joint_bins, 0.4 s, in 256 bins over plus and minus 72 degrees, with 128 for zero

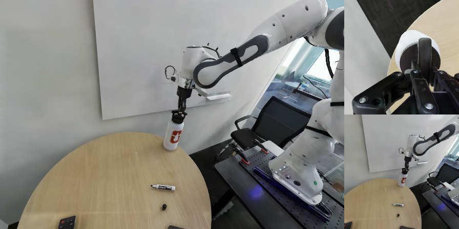R joints 37 24 1 -113 -4 134 -22, 484 355 267, -1 -8 -100, -88 48 -3, 17. Camera -10 800 671, 66 -53 -54, -50 -84 21

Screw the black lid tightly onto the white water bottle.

128 128 127 129 127 130 129 130
